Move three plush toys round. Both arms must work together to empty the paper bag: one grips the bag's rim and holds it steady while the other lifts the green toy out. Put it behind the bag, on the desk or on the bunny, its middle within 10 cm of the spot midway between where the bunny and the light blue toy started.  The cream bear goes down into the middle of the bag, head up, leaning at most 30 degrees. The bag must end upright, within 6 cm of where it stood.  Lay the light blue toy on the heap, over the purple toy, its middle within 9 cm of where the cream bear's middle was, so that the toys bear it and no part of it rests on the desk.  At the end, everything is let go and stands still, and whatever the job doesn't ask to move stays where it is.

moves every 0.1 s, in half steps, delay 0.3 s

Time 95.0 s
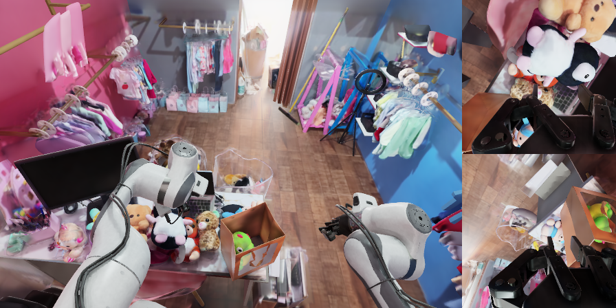C545 R587701353474589537421503438031e601650208 L453702372479598507453484587062e443629250

R449504503497440503500 L584492486489532507500
R449504503497440503500 L585494487489532507500
R449502503496440505500 L586496490489532507500
R449502503496442505500 L587498494489532507500
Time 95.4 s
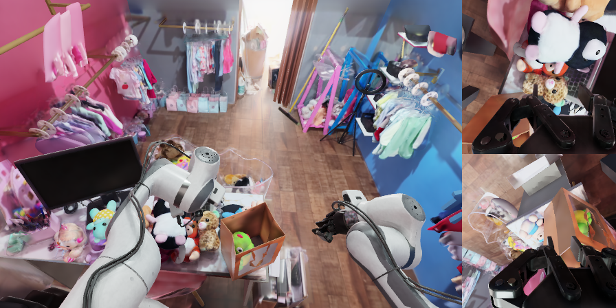C545 R580702352463589527445502416031e611648215 L468702369476597509473485595062e442629251

R451502504496442505500 L589498495489532507500
R451504504496442505500 L592496497488532508500
R451504504495442503500 L594494501488532508500
R452504505496442502500 L594490504488532508500
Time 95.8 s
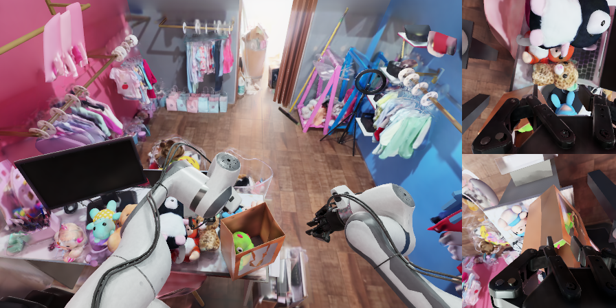C545 R573703352457589515471502404031e618645224 L482703365476596511492487599062e442629253

R452502505496440502500 L596490506488532508500
R452502505496442502500 L594490504488530508500
R465500505495458503500 L569490510489520507500
R468500505495464503500 L562490509491518508500
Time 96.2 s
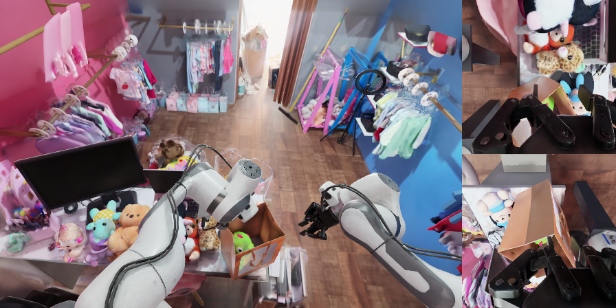C545 R566704352454589501500502400031e623642234 L496704363475596513511490599062e443627257

R473500504497466503500 L555490511491516508500
R473498501497468503500 L555490508491516505500
R476496501497474503500 L549488509491512505500
R479496501496478505500 L544490510492510504500
